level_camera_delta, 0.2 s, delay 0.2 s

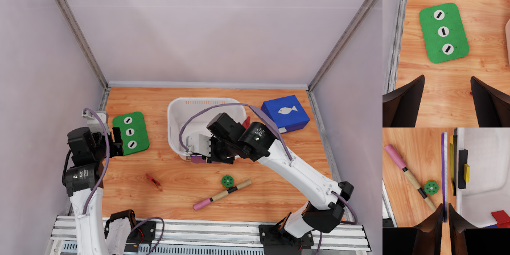R 81 709 301, -41 89 19, 5 -19 98, 6. L -295 703 358, -2 55 84, 100 0 3, 64. Camera 970, -1 86 51, 100 1 0

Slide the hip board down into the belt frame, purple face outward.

R502499504498497501494 L497504504497499500501
